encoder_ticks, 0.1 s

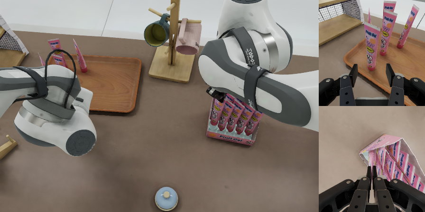R joints 64 11 -36 -105 4 115 -21, 521 -113 174, 1 -2 -100, 75 -66 2, 5. L joints -16 -8 -7 -150 100 136 -139, 521 395 101, 70 51 -50, 59 -81 0, 57. Camera 2 2 851, 57 7 -82, 12 -99 -1
2776,2174,1635,853,2096,3352,1813,5,1867,1956,1964,337,3186,3593,467,57

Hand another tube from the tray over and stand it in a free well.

2778,2171,1636,844,2098,3363,1809,0,1877,1988,1974,351,3234,3601,436,58
